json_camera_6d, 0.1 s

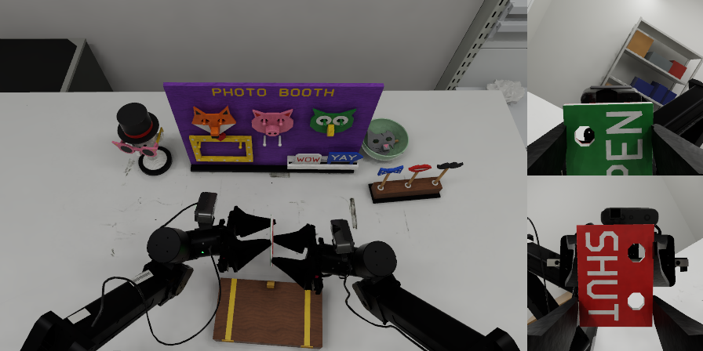R 25 146 717, -98 -20 -9, 2 -50 87, 57. L 7 109 697, 97 -17 -15, -5 49 -87, 57. Camera 908, -1 -49 -87
{"right": {"position": [0.025, 0.146, 0.717], "rotation": [0.217, -0.844, -0.491, 0.023, -0.498, 0.867], "gripper": 0.057}, "left": {"position": [0.007, 0.109, 0.697], "rotation": [-0.226, -0.852, -0.473, -0.048, 0.495, -0.868], "gripper": 0.057}}

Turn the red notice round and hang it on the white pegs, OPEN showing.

{"right": {"position": [0.026, 0.146, 0.717], "rotation": [0.217, -0.844, -0.491, 0.023, -0.498, 0.867], "gripper": 0.073}, "left": {"position": [0.007, 0.109, 0.697], "rotation": [-0.225, -0.852, -0.473, -0.048, 0.494, -0.868], "gripper": 0.016}}
